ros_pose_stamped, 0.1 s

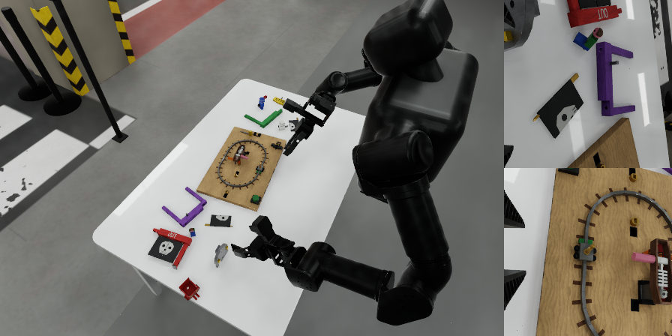R 353 -73 132, 34 40 -85, 29 -90 -31, 37. L 337 330 76, 83 -13 -55, -18 -98 -5, 90. Camera 49 745 1082, 31 -55 -78, -87 -50 0
right_pose: {position: {x: 0.3527, y: -0.0734, z: 0.1319}, orientation: {x: -0.955, y: -0.114, z: -0.199, w: 0.187}}
right_gripper: {position: 0.0369}
left_pose: {position: {x: 0.3373, y: 0.3300, z: 0.0765}, orientation: {x: 0.876, y: -0.092, z: 0.473, w: 0.023}}
left_gripper: {position: 0.0896}

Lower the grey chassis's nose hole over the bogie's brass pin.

right_pose: {position: {x: 0.3526, y: -0.0732, z: 0.1320}, orientation: {x: -0.955, y: -0.114, z: -0.199, w: 0.187}}
right_gripper: {position: 0.0365}
left_pose: {position: {x: 0.3255, y: 0.3645, z: 0.0640}, orientation: {x: 0.873, y: -0.038, z: 0.485, w: 0.007}}
left_gripper: {position: 0.0895}
